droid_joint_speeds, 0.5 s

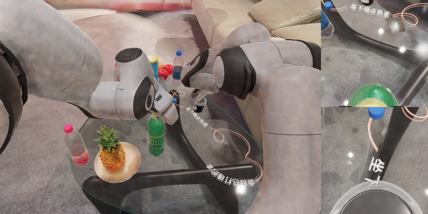R joints 3 42 -3 -98 17 146 -14, 694 -241 95, 13 13 -98, 71 -70 0, 68. L joints -13 -5 -18 -145 -17 158 75, 439 -10 255, 23 -23 -95, -72 -69 -1, 30. Camera -93 9 760, 75 -5 -66, -7 -100 0

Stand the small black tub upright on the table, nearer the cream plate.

[0.00, -0.02, 0.00, 0.00, 0.00, -0.01, 0.01, 0.21, -0.04, 0.08, -0.01, -0.07, -0.06, 0.16, 0.03, 0.68]
